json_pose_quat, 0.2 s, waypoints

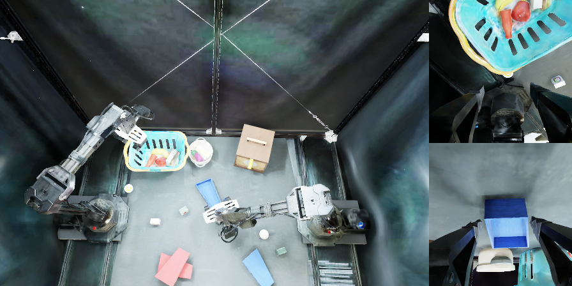R 64 -16 31, 41 17 -90, -39 92 -1, 61. L 241 327 253, -4 1 -100, -50 -86 1, 58. Camera -222 7 1252, 43 -1 -90, 1 -100 2
{"right": {"position": [0.064, -0.016, 0.031], "rotation": [0.223, -0.196, 0.954, 0.042], "gripper": 0.061}, "left": {"position": [0.241, 0.327, 0.253], "rotation": [0.001, -0.965, 0.262, 0.020], "gripper": 0.058}}

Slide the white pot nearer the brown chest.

{"right": {"position": [0.050, -0.021, 0.058], "rotation": [0.229, -0.192, 0.953, 0.042], "gripper": 0.062}, "left": {"position": [0.254, 0.299, 0.269], "rotation": [0.001, -0.948, 0.317, 0.023], "gripper": 0.052}}
